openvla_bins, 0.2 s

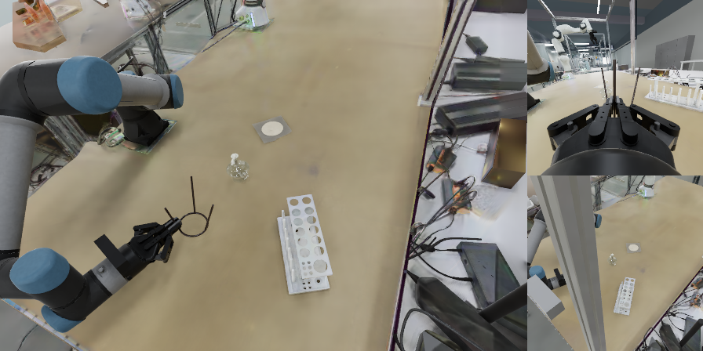R -230 127 741, 66 -57 49, 75 52 -42, 5. Camera 736, -11 -64 -76

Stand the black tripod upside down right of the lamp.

129 141 142 128 128 128 0
